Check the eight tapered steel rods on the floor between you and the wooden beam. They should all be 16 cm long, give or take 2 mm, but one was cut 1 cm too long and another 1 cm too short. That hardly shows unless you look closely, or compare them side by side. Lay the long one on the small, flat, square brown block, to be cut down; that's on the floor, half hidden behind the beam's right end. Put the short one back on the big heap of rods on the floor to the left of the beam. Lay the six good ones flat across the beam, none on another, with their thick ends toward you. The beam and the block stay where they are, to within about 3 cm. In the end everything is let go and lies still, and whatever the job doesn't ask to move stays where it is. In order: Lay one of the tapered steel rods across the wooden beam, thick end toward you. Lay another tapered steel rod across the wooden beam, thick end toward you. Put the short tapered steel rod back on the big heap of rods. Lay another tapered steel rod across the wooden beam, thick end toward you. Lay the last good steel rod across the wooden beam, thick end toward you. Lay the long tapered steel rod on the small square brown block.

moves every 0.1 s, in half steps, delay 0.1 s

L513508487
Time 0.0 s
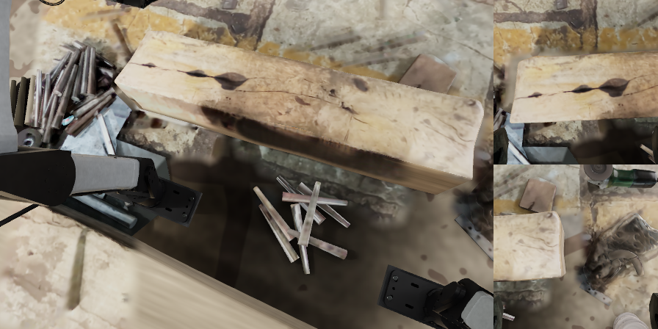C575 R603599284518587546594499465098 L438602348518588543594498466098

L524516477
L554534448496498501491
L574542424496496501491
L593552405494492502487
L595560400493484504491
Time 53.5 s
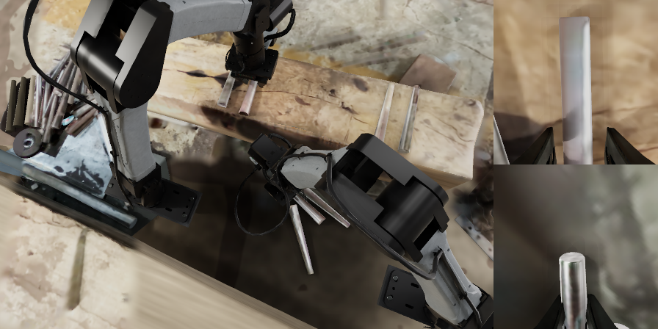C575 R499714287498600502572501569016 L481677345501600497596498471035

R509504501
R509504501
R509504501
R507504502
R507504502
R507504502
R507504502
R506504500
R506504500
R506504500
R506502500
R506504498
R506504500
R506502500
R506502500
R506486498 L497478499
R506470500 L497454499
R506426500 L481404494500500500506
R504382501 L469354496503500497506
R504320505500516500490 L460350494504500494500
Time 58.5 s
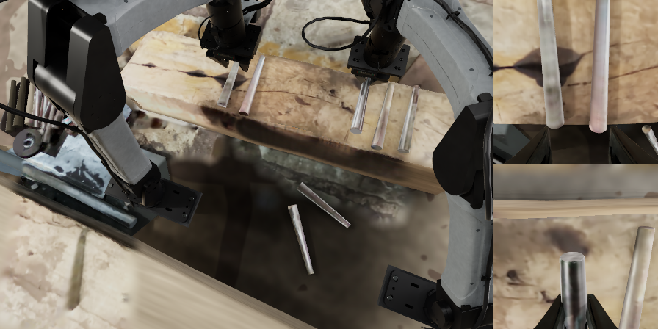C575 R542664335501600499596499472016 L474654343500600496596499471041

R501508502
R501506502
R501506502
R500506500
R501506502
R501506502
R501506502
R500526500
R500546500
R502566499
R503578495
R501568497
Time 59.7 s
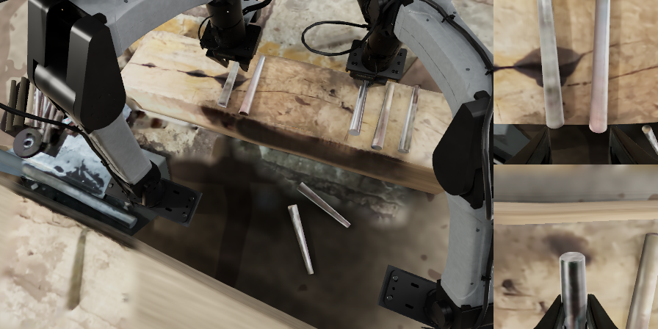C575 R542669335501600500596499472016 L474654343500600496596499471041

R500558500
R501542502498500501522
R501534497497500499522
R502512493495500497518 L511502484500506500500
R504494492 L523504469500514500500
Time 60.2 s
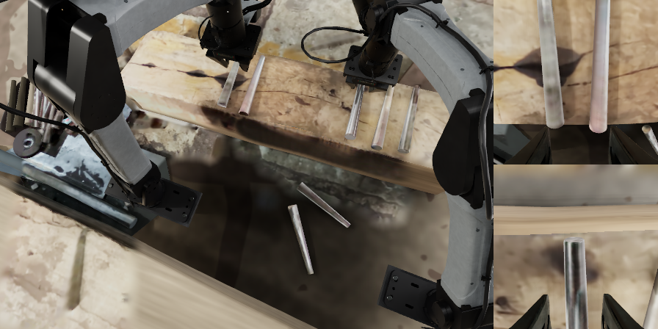C575 R541672336500600501596500472036 L474654343500600496596499471041

R508452491 L547506433500532500500
R509418490 L565508404502548499500
R548414467495500497500 L573508385502566499500
R588424441491500497500 L577504383503576497500
R634454410488500496506 L577506390504586494500
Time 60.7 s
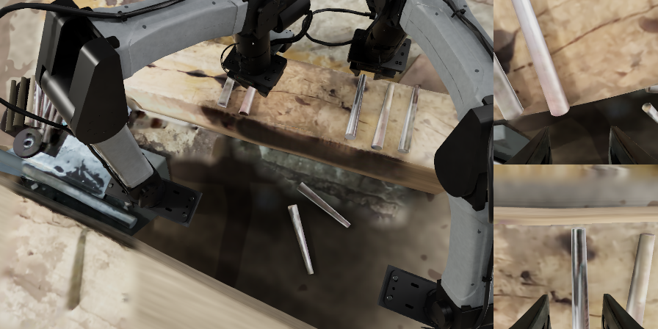C575 R543658335499600503596501471036 L488655324499600496581499441041

R665476406491500497506 L575512390503592497500
R665498408493496498500 L573518391503600497500
R650506424499492498500 L575526390503604497500
R607512449502486499500 L579538395503608497505
R573512467502486499500 L584546398503608497505
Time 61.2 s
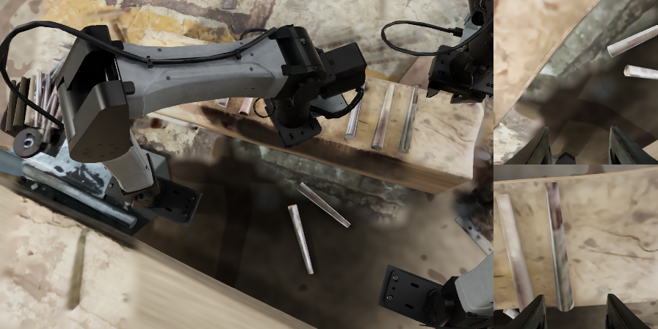C575 R576651317500600498594499465041 L504658300500600498528498404043

R533514487502484499500 L585556402501606496500
R515518493499488498500 L584562404501606496500
R506518494497490499500 L578580412501600496500
R504518494497494499500 L573592416500594494500
R504518494 L560612433498584494500
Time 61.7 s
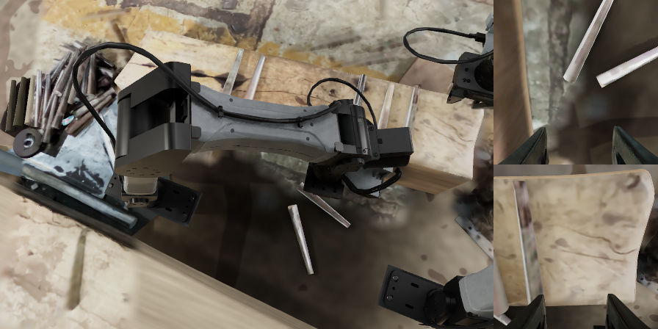C575 R580651316500600500595500470041 L519671280499600498464498407045

R504518494 L550624447498574494500
R504514494 L536608469498552494500
R503508497 L526590483497532492500
R502504499 L516552490497518492500
L506532492497510497500
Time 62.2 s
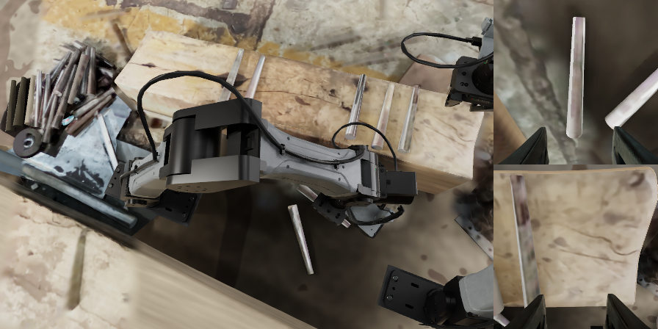C575 R580653315500600499596500472041 L526689274501600498437499422045

L497522492498508501500
L491522492497506503500
L489520493497504503500
L487522494
L485520494497502505500
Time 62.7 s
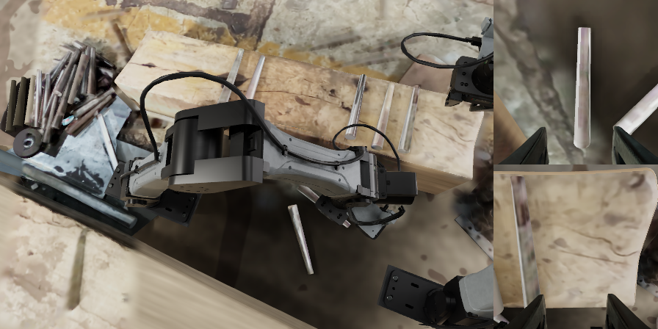C575 R580653315500600499596500472041 L527689274503600498436501423045

L487514494
L494506494
L497500497
hold
hold
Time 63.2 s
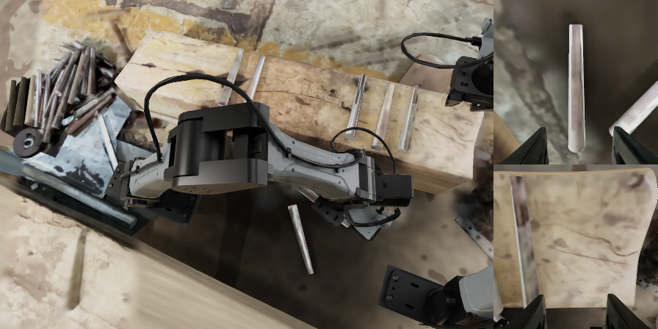C575 R580653315501600499596499472041 L525692273500600497435498424045

hold
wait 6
L494510508
L487522517
L479544524
L479556532
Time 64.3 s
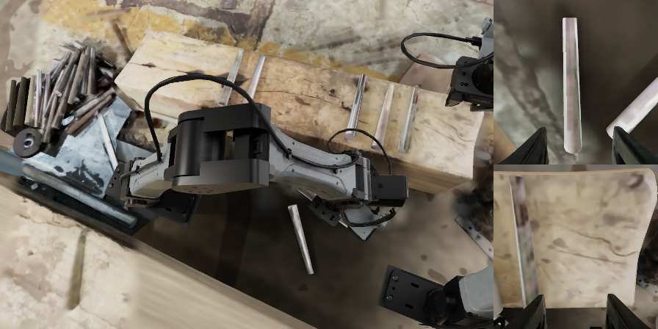C575 R580653315501600499596499472041 L522695274499600497435497424045

L493570528
L502582518
L509578508
L508566504
L512552504
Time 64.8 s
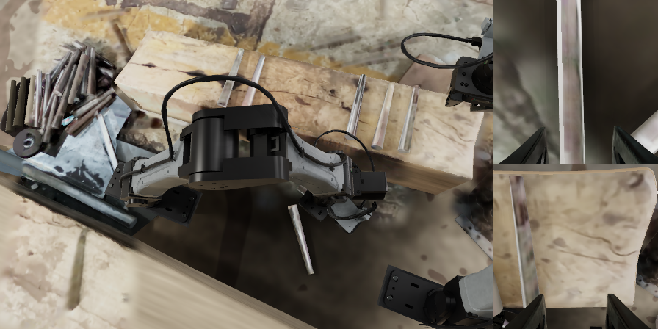C575 R580653315501600499596499472041 L519708277498600497435497424045

L514544504502500493500
L508540504501500496493
L503534503501500497493
L501520504502500499460
L501508504502500499461
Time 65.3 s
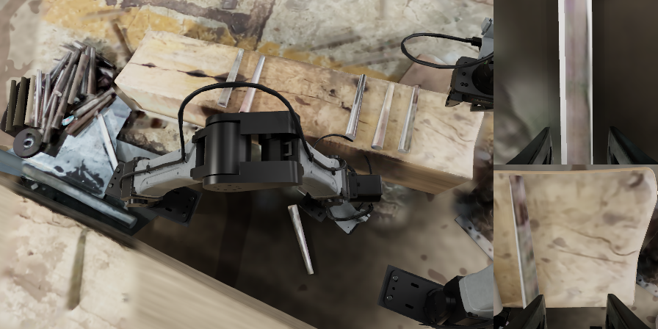C575 R580653315501600499596499472041 L521714277502600497435499424019

L497506505501500502482
L497506503501500502482
L497506503501500502482
L497506503
L497506503
L497506503
L497506503
L497506503
L497506503
L497506503
L497506503
L499506503
L499506503
L499506503
L499506503
L499506503
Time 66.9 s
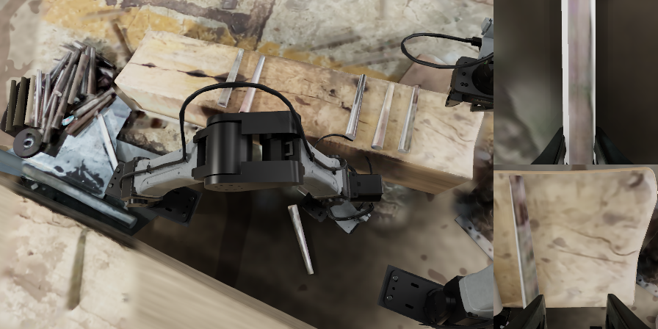C575 R580653315501600499596499472041 L521714277501600497434498425019

L499490503
L499474503
L499434503
L499396503
L499336503502476499490
L513280500503454495490
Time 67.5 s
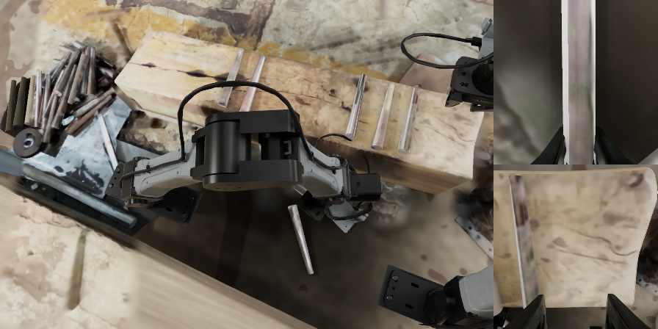C575 R580653315501600499596499472041 L517710277495600497435495424019

L526246502504424488490
L527238504504400488490
L496260527504380494490
L462286551501368504490
R485502488502498499500 L426340599501358508490
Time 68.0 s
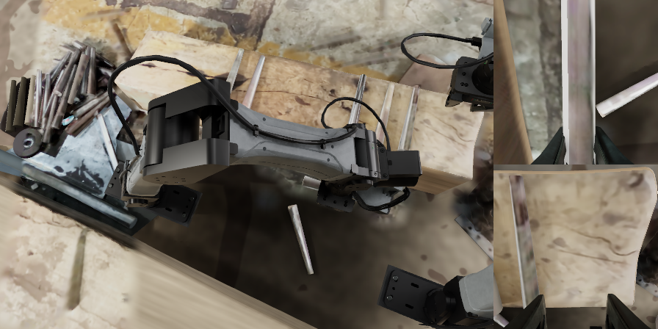C575 R580653315501600499596499472041 L523670281501600498484498401019

R471502476 L408380634500352506490
R435502444506492498500 L399414657501352504490
R400490430516486497500 L401436662503356501490
R374484414524480496500 L405448657504368499490
R366484414529478499500 L413454654505378496490
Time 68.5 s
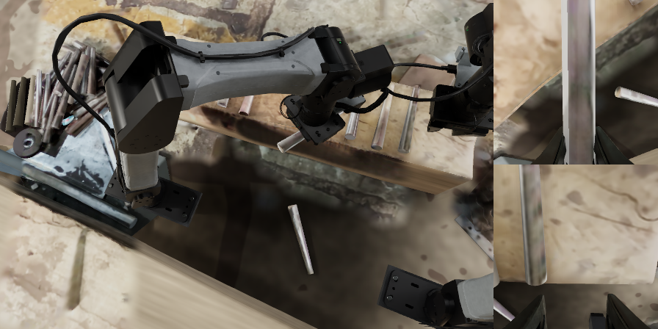C575 R566656299502600496598498481041 L506661314495600495569500428019

R366494414532478500500 L426470632507400496490
R368502414530480501500 L437488614506420494490
R366512414530480501500 L466506568506452494490
R366518416530482502500 L489526531506474494490
R368534416529484505505 L506518504507490496490
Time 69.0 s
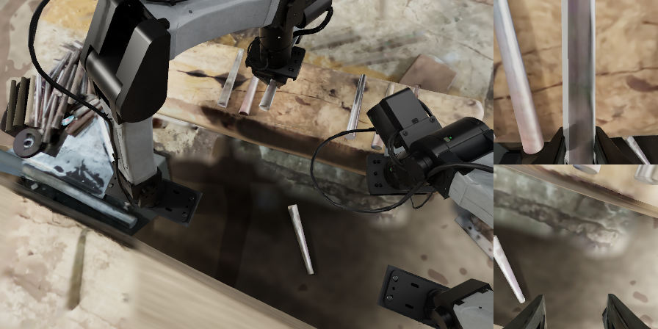C575 R538658275502600510600497507041 L492664337496600495595502469019

R369546420530486507505 L511500496506494494490
R375568428528490509500 L515478501508496491490
R377586436530492513500 L515472501508498491490
R399614458525496513500 L512472498506498494490
R416628476522498516500 L511472496506498494490
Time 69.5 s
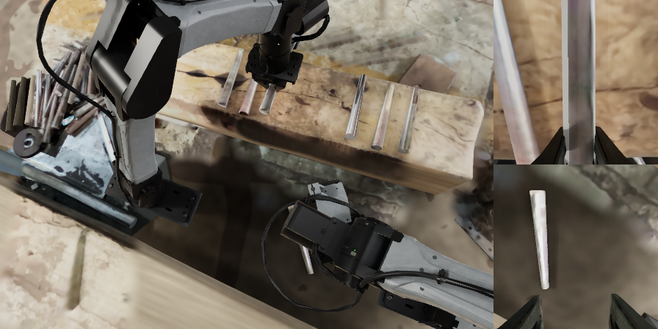C575 R516675253501598520596493527046 L492668336496600495595502470019

R435604501519504519500 L509472497506498494490
R444574517518506521500 L508472499506498494490
R448530522516506522500 L505474503506498494490
R458508520513504519500 L503478503504498494490
R472498516511504513500 L501488502
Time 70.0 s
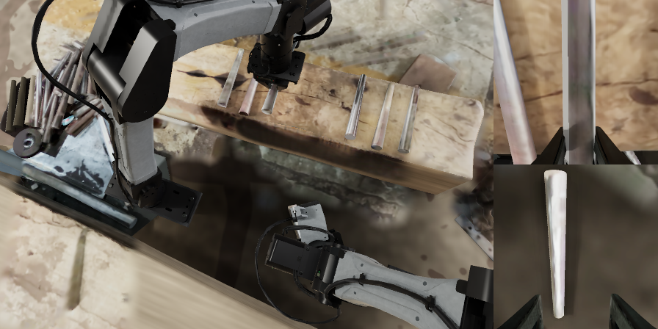C575 R511690252497597525597497526046 L494665336499600497596500471019

R484500510509502508500
R490500508508502504500
R494500506505502503500
R496500506
R497502503
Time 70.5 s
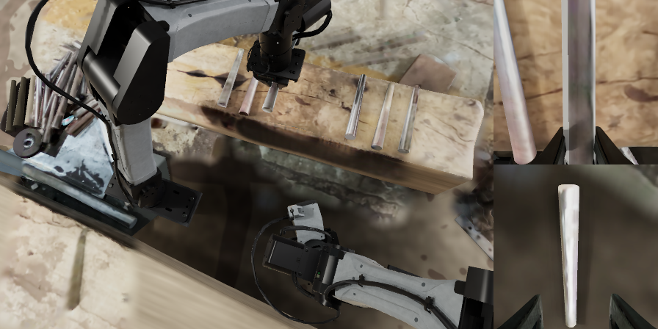C575 R509690253494596528597499525046 L494664336500600498596500471019

hold
hold
hold
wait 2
R496514501 L499522498
R493530504 L499542498
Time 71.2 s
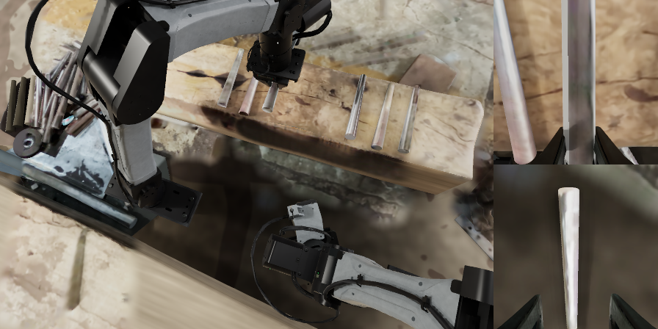C575 R508690254494596529597499524046 L494664336500600498596500471019

R491554510 L500562500
R487568513 L503572501
R485574518 L506566506
R483574518502500506500 L508558506
R481560519503498508500 L508538506500500500518
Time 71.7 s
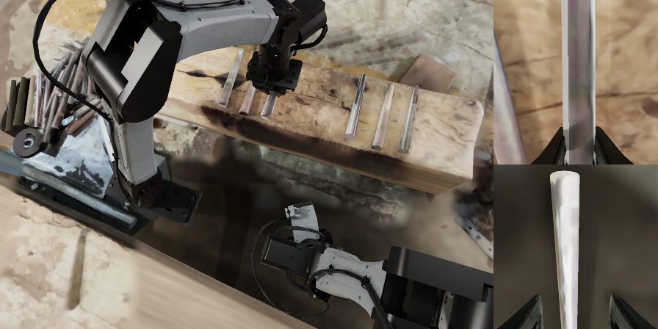C575 R509705254498596527597496523046 L493673335499600497596500471019

R481546519503498509500 L506524506500500500518
R479534518503498509500 L503518503500500500515
R480530517503498509500 L503518501
R485526511502496506493 L502518499
R485520511502496506493 L500518500
